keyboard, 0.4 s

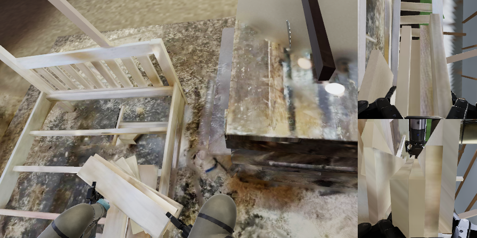R -354 1271 295, -74 -4 67, -3 -100 -9, 74. L -808 1266 495, 5 -10 99, -3 -100 -9, 74. Camera 861, -19 80 57, 97 23 0

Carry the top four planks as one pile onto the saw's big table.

R> d8 r13 e1 x39 L> d10 r13 w5 x40
